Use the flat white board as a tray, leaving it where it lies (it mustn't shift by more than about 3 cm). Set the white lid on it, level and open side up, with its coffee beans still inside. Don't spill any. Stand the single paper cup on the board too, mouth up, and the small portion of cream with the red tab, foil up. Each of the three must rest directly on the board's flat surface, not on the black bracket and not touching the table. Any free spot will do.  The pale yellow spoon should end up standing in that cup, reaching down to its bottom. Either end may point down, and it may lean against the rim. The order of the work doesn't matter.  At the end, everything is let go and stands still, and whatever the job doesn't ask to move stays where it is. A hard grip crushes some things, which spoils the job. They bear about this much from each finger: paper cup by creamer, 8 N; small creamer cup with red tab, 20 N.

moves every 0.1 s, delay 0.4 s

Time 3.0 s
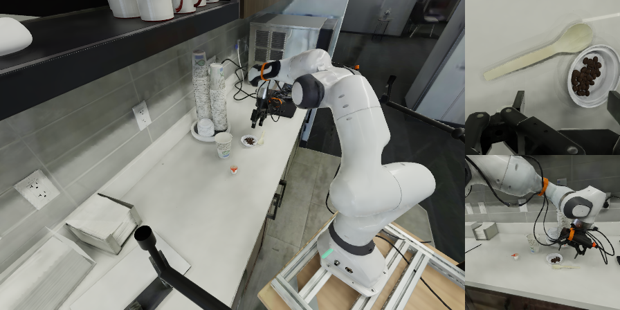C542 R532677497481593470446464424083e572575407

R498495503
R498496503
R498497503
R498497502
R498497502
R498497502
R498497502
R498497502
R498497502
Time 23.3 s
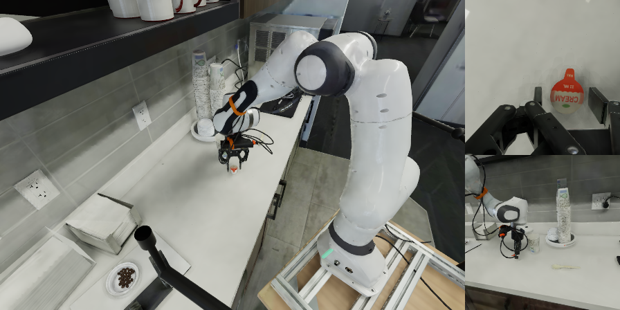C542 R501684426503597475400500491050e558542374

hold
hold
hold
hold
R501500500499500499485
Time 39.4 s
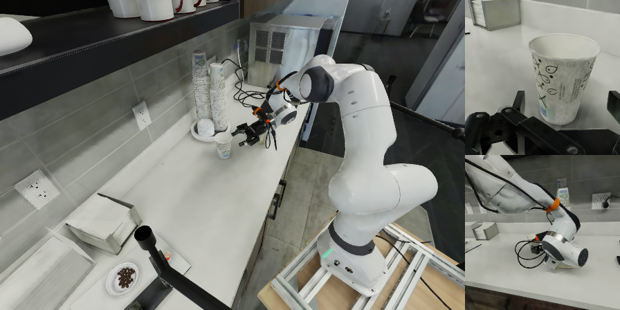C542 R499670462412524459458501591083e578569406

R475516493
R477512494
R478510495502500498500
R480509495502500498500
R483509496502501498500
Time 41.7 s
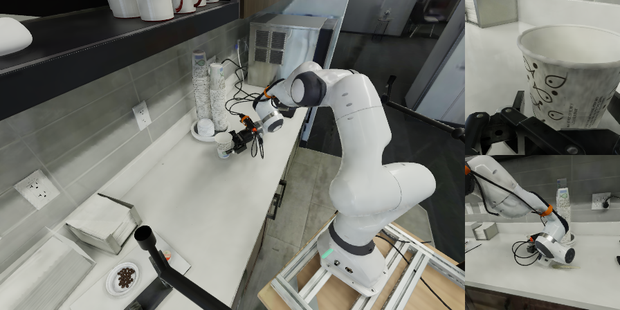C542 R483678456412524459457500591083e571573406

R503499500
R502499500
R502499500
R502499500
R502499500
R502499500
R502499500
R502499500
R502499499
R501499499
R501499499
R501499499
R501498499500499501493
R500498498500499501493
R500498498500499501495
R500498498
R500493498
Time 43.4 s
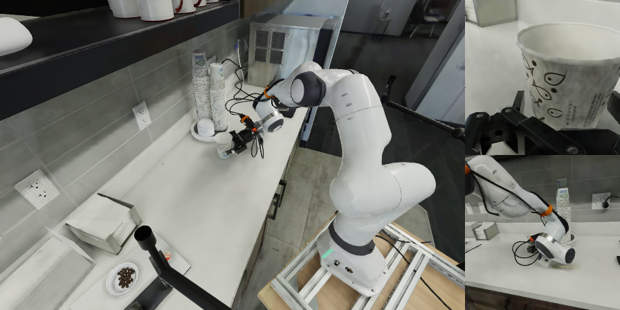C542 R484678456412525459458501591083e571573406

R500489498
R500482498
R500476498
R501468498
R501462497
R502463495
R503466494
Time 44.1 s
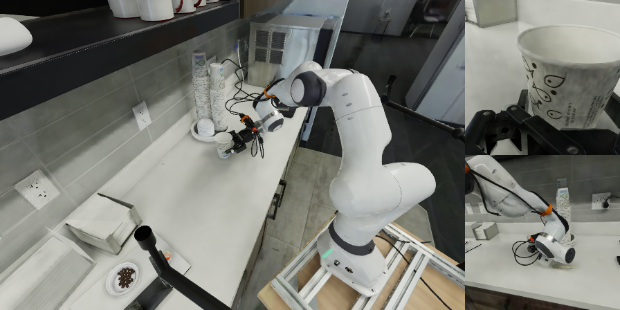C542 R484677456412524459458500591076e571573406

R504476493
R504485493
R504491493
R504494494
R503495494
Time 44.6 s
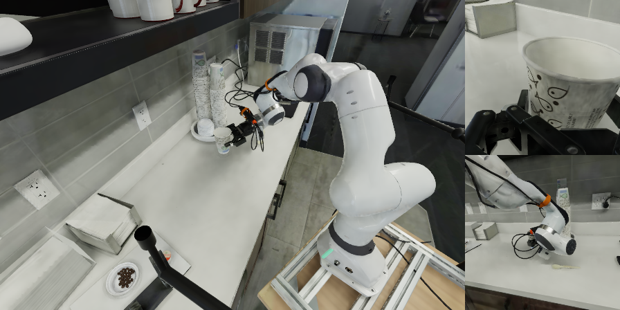C542 R483667457412524459458500591076e572567404

R503494495
R503494496
R503494496
R503493496
R503493496
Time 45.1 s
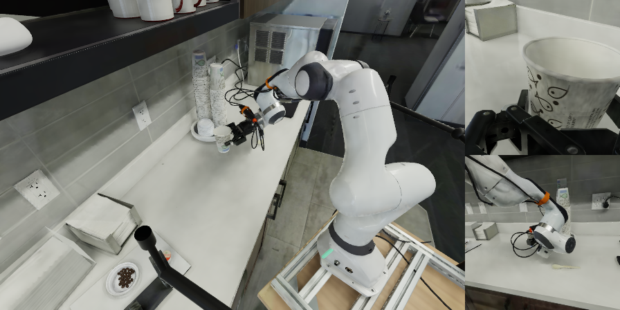C542 R483665457412524459458500591076e572565403

R503493496
R503493496
R503493496
R503494497
R503495497
R502498498
R501499498
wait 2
R498499494
R496499489
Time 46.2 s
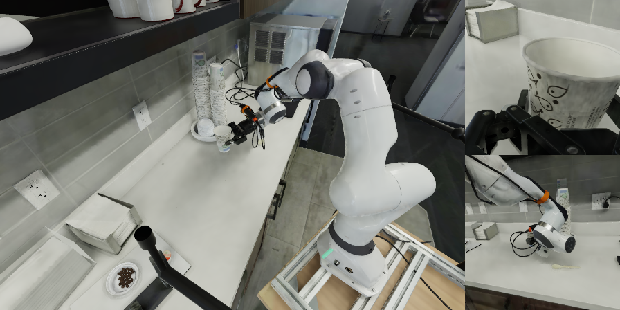C542 R484664456412524459458500591076e573564402

R490497475500498500500
R484496463501497500500
R477495448501496499500
R472495438503495499500
R469496432503495499500
R468496430504495499500
R469497430504496499500
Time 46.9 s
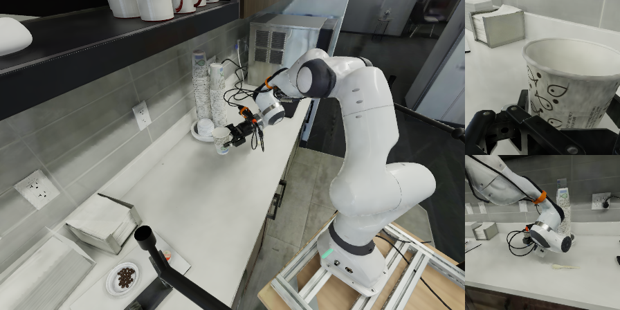C542 R481663449413522456455502589076e572562400

R471497431504496499500
R472499432504496499500
R472501432504496499500
R471503433504496499500
R470504433504496499500
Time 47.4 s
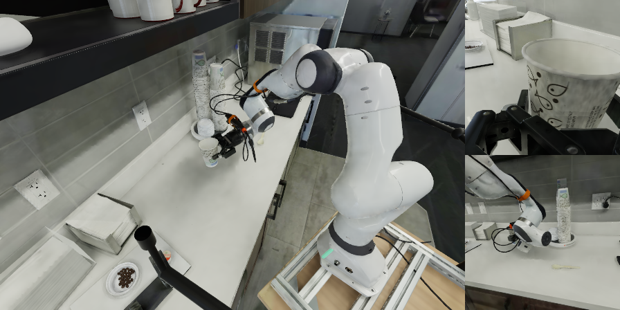C542 R470660426417521449448502585076e568555394

R470504433504496499500
R470504434504496499500
R470504434504496500500
R469504435504496500500
R469504435504496500500
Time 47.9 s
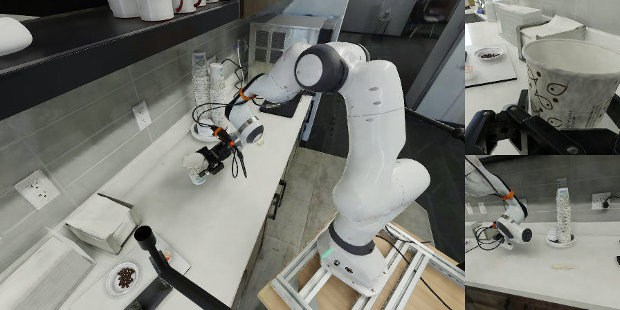C542 R457659397422522442441503581076e562549385

R468504435504496500500
R468504435503495500500
R467504435503495500500
R466505436503495500500
R465507437503496501500
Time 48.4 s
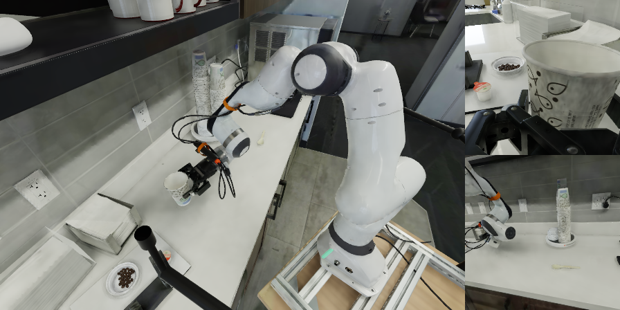C542 R446660373426522437436503577076e556548379

R464508441503496501500
R463509446502497501500
R466516458502498502500
R469524469502499502500
R475530484
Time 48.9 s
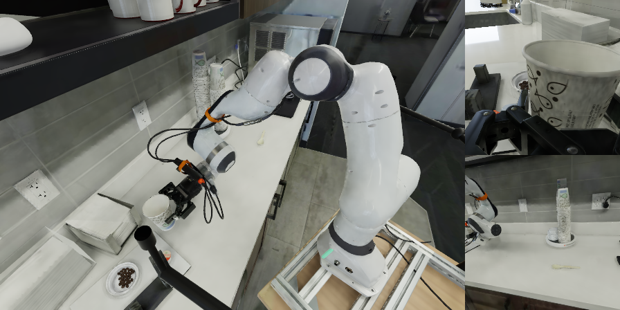C542 R435659344432524431429503570076e548548372

R480533494
R483533501
R484532504
R485528504
R485525504
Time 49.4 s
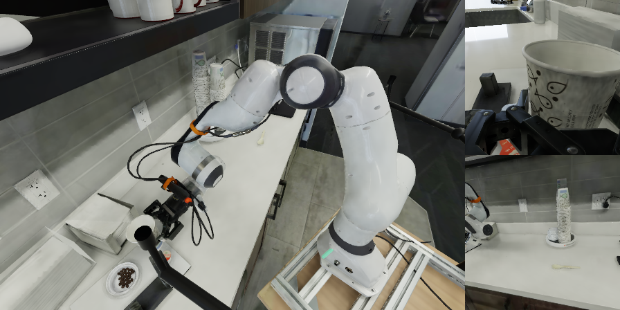C542 R428663328436525428426502567076e541551369

R486519504
R486514503
R487511503
R488509502
R490508501
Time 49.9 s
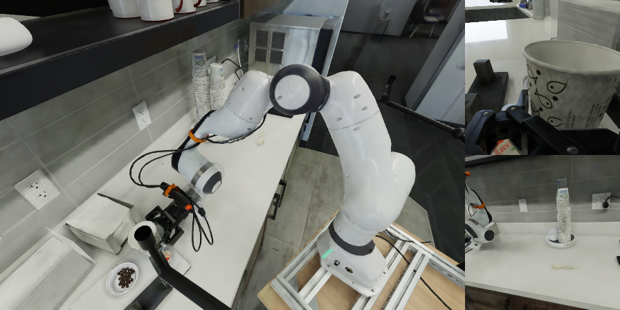C542 R428670328435524428426502567076e538557372

R493507501
R495506501
R496504502
R497504502
R498504501
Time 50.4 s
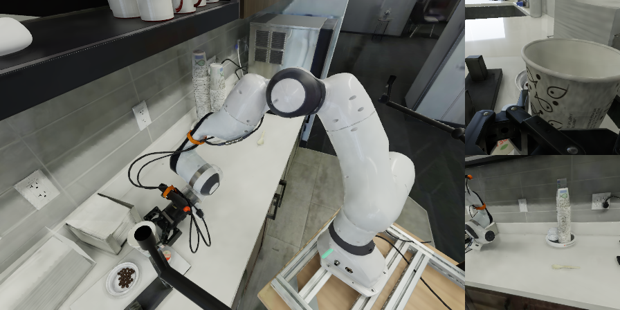C542 R425672328434524428426501568076e536559373

R498504501
R498504501
R498504501
R498504501
R498503501
R498502500
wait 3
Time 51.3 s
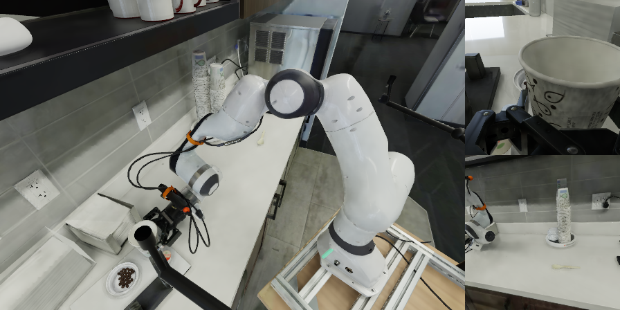C542 R425673329434524429427500568076e536560373

hold
R500500500500500500507
R500500501500500500507
R501500501500500500505
hold
R505499506
R510498511
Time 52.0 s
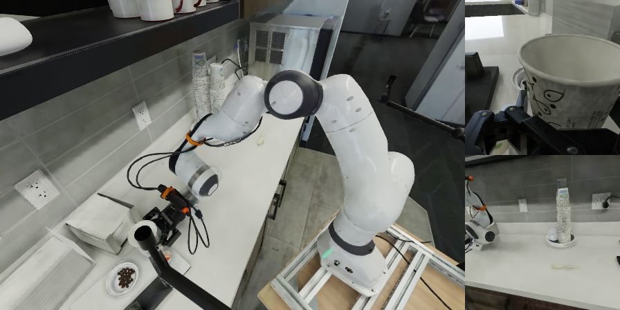C542 R424673329434524429427500568081e535560373

R520497521
R529494529
R542489542502497499500
R553484552505495497500
R562479562510493494500
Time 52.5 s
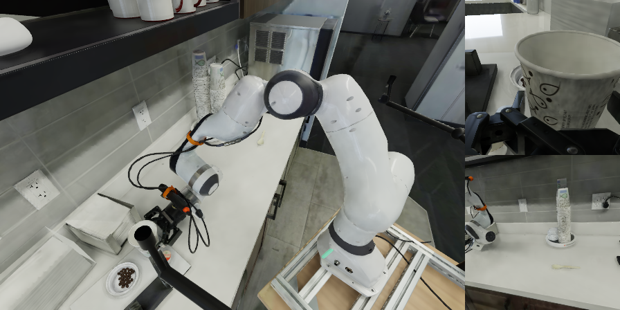C542 R424674331433525430427500569083e536560373

R567474567513492491500
R570472568515492489500
R572472567516492488500
R573474566516492487500
R573476564516492487500
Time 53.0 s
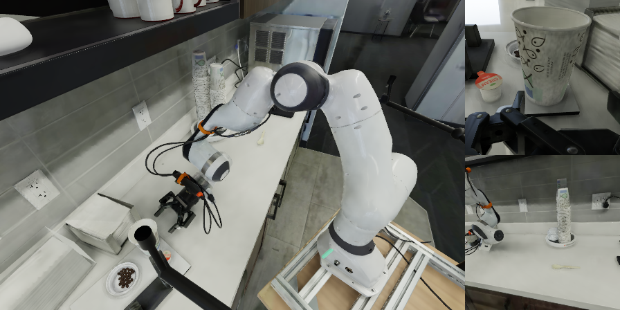C542 R436675350435532431427496568083e542555376

R572478564515492487500
R572480564515493487500
R571481564515493487500
R571482564515493486500
R569482565515493486500
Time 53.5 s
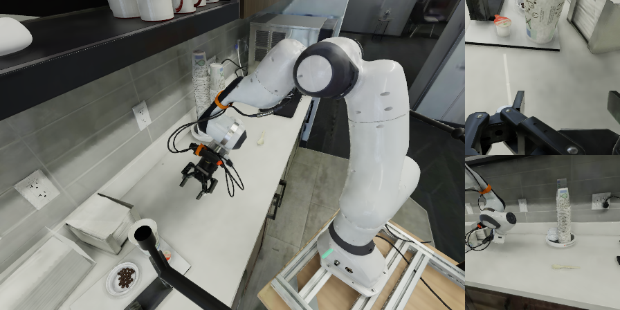C542 R457669379446556437421490560083e555543372

R567482566515493487500
R565486568515493487500
R565491569515494487500
R564500569515494487500
R563508569515494487500
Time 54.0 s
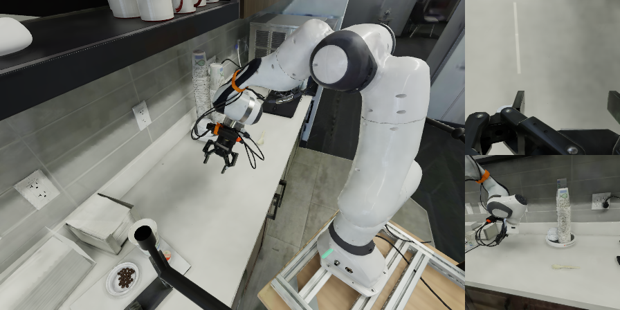C542 R479664407460576450415489551083e564537369

R562516571516494487500
R561522573516493487500
R560526574516493487500
R559528576516493488500
R558527575516493488500
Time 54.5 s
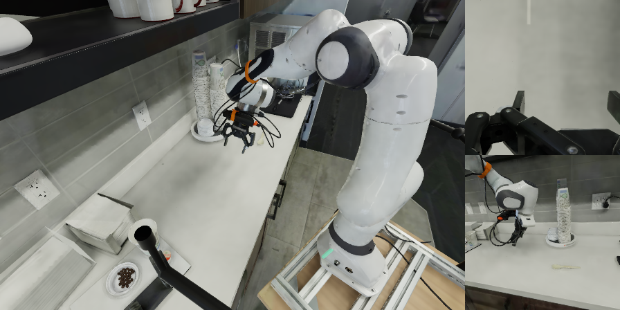C542 R499662432472589464411490543083e568535369

R556526573515492488500
R550522563513493489500
R543519554511494491500
R533515539508495493500
R525511528505496494500
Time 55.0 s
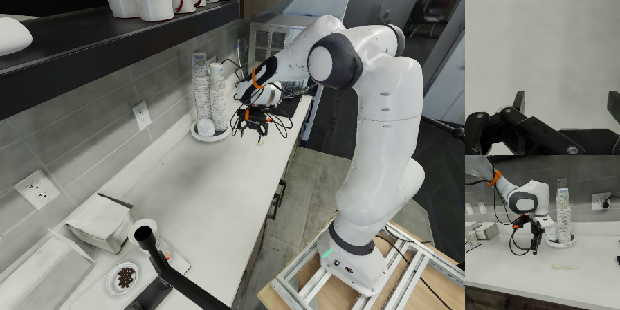C542 R520669459487598485407494536083e568539376

R518507516502497496500
R513505509501497497500
R511503504500498497500
R511503502499498497500
R511503501499498497500
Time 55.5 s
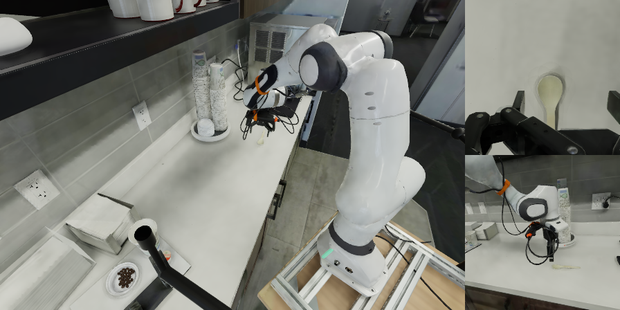C542 R534675478497600499405497531083e566545383

R511503501499498497500
R511503501499498497500
R511503501499499498500
R511503501
R511503500
R511503500
R511503500
R511503500
R511503500
R510503500
R506502499
R502501498
R499500497
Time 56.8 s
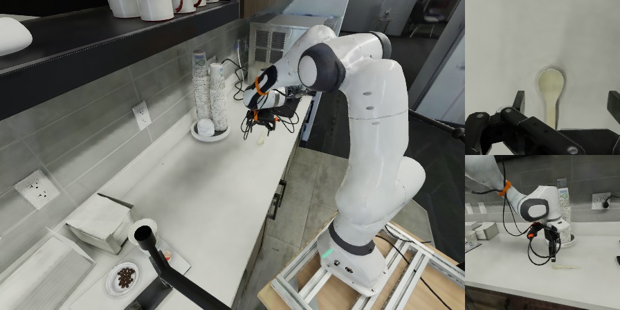C542 R535675480498600501405498530083e566545383

R498500497
R499500498
hold
hold
hold
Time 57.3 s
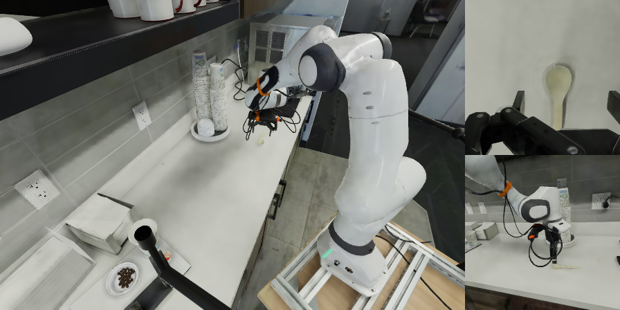C542 R537676480500600501404499529083e567546384

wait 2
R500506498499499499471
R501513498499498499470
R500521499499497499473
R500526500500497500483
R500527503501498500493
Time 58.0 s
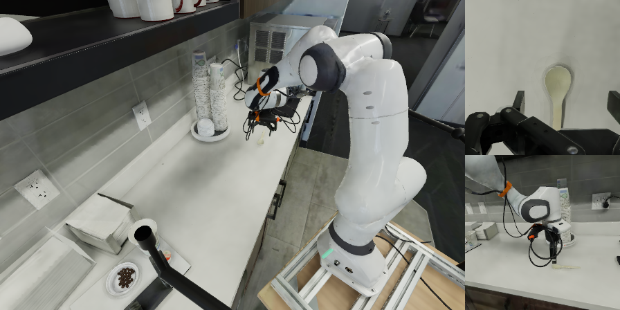C542 R537676480500600501404499529082e567546384

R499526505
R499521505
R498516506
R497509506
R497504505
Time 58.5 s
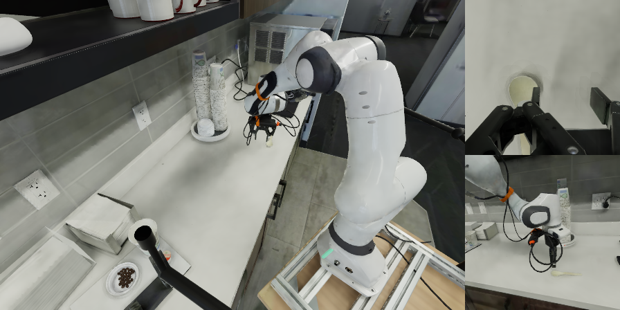C542 R538683478501600499403501526053e566549387

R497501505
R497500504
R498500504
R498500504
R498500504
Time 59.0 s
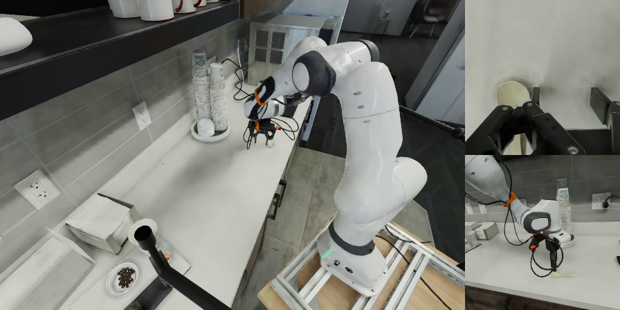C542 R538688478501600498403502526053e565551389

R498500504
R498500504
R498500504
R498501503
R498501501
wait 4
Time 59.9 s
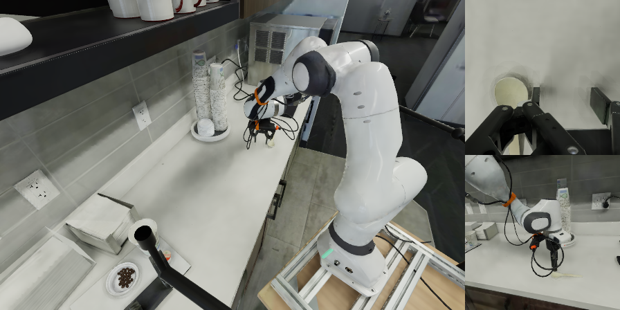C542 R538688480501600500403501526053e565551389

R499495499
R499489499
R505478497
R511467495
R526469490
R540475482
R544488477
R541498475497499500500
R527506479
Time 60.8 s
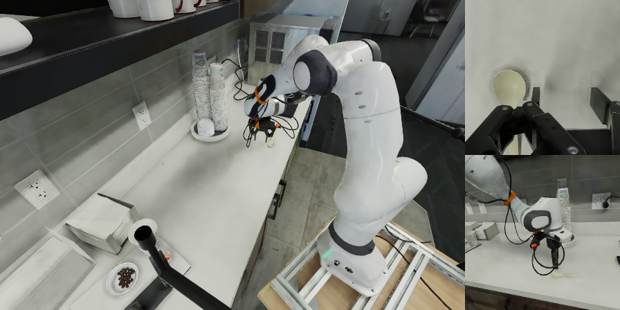C542 R538685481500600502403500526053e566550388

R515510484
R506512487
R501514490
R500513493
R500512494
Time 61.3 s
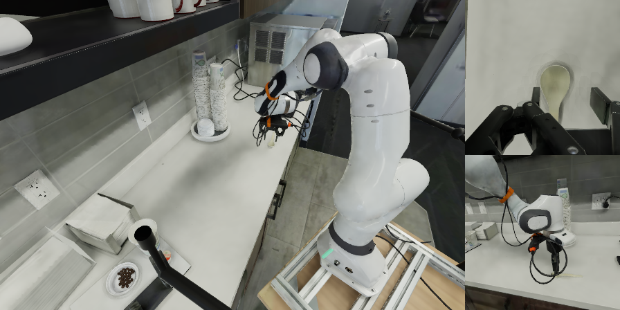C542 R551683478500600500403500525053e570546386

R501508495
R501504496
R501501496
R501500497
R501499496
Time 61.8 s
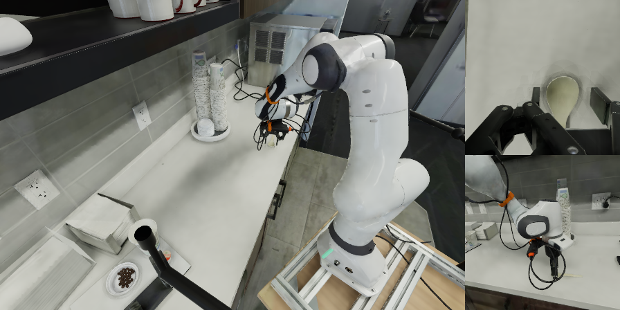C542 R551688476500600500403500525053e570547387

R501499496
R501499496
R501499496
R501499496
R501499496
R501499497
R500499497
R500498498
R500497498
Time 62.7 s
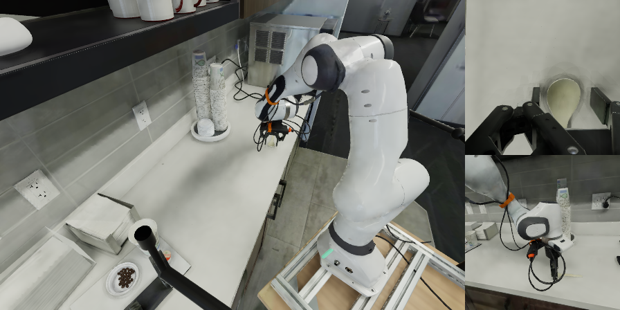C542 R551689476500600500403500525053e570548388

R500497498
R500497498
R500497498
R500497498
R500497499
R500497499
R500498499
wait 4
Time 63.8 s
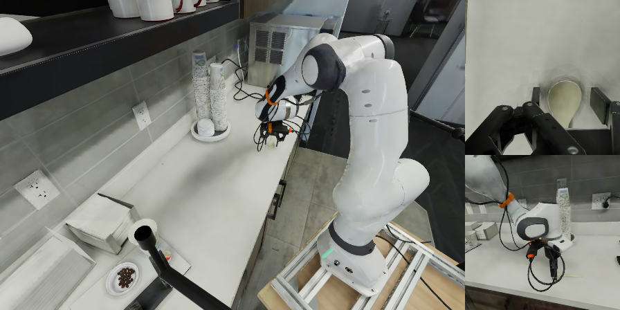C542 R551689475500600500403500525053e570547387

hold
R500499500500500500460
R500499500500500500460
R500500500500500500460
R500500500500500500460
R500501500500500500466
R500501500500500500466
R500501500500500500466
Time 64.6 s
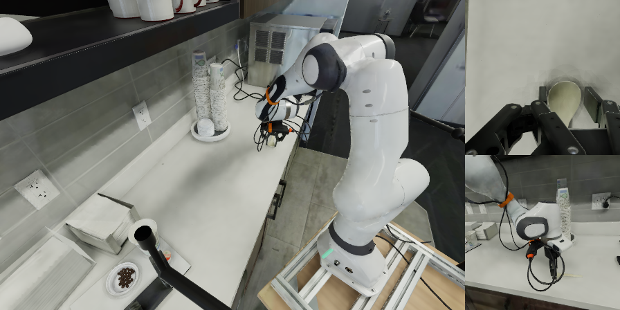C542 R551688475500600500403500525038e570547387

hold
R500493500
R500486500
R496467495494501502490
R493450488488502504490
R485438478478504507490
R479432474471506510490
R474433471466506512490
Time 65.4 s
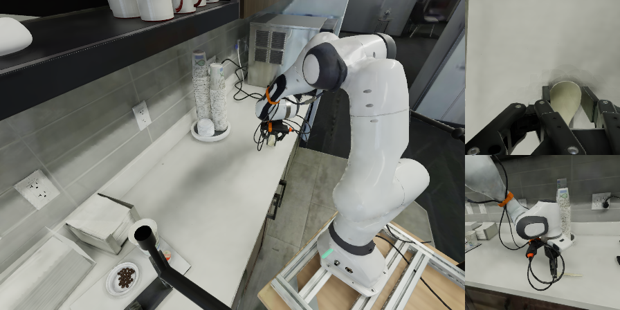C542 R551687475499600500403499525034e571546386

R473437472464507513490
R469442468464506513490
R465446465464506512490
R458453459466506510490
R452458453469506508490
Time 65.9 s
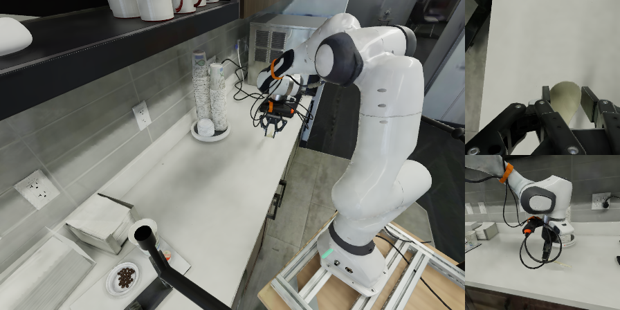C542 R544664464486595471405496532034e576541382

R448466447474505505490
R447470442478504502490
R447473437481503501490
R448473431483503500490
R449472427485504499490
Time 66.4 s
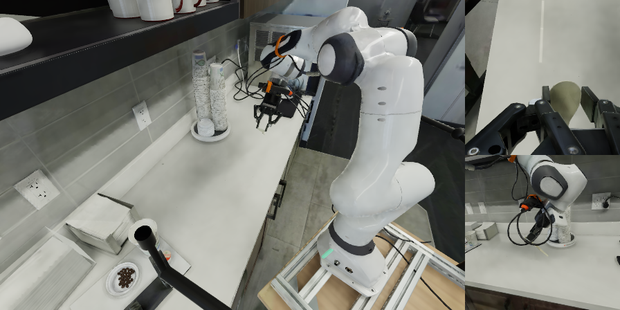C542 R529643447466571439409491540034e578542384

R451471426485504499490
R452472425486504499490
R452473426486504499490
R452478426488504498490
R451483427490504497490
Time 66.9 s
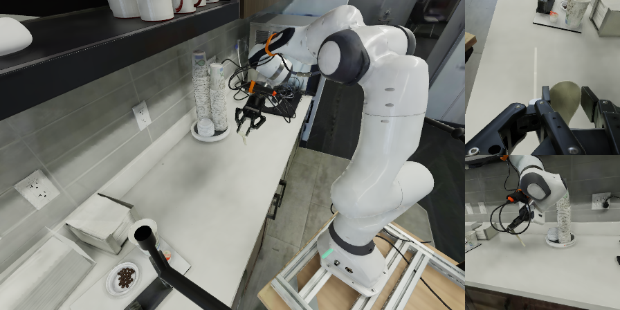C542 R506632425459553426410492544034e575539379

R449491428493504497490
R448495428494503496490
R448499428496503496490
R448501428496503495490
R447501429497503495490
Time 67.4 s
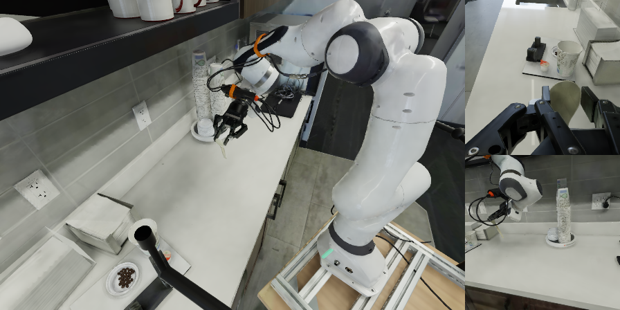C542 R485622398455539419412494546034e573534369

R447501430497502495490
R447501431497502496490
R446501431497502496490
R445501432497502496490
R443501432496502496490
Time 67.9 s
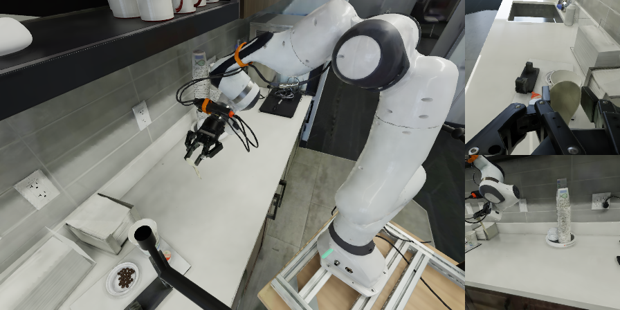C542 R463621371454535418412495547034e569531360

R443502435496502496490
R442503438495502497490
R446503449495501497490
R451502458495501497490
R460502472495501497490
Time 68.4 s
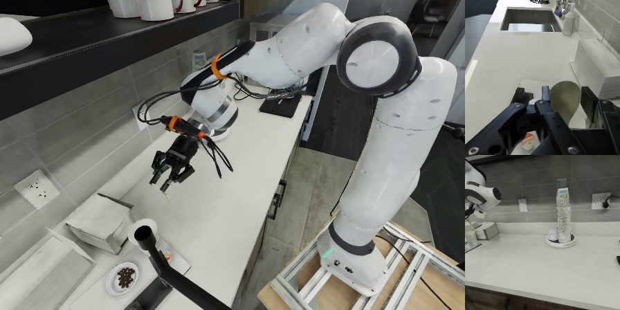C542 R443621344453534418413496548034e564531355

R467502481496501497490
R475502491496501497490
R481502497497501497490
R485502499497501496490
R487501500497501496490
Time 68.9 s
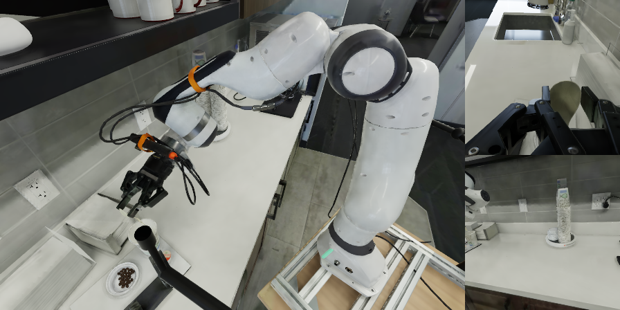C542 R428621325453532418413496549034e557534353

R488501499497501496490
R489502499497501497490
R489502499497501497490
R490502499497501497490
R490502499498501497490
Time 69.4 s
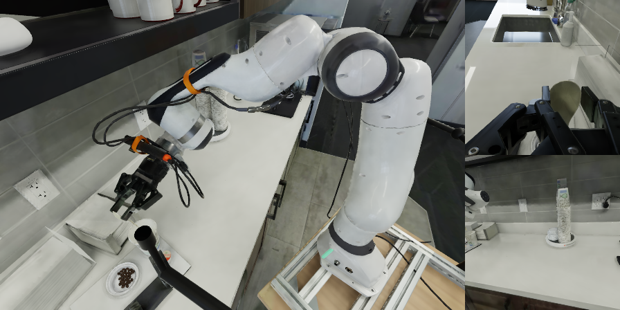C542 R425621324453532418413497549034e555535354

R490502499498501497490
R490502499498501497490
R490502498498501497490
R490502498498501497490
R491502498498500497490
R492502499498500497490
R492501500498500497490
R493502500498500498490
R493502500
R494502499
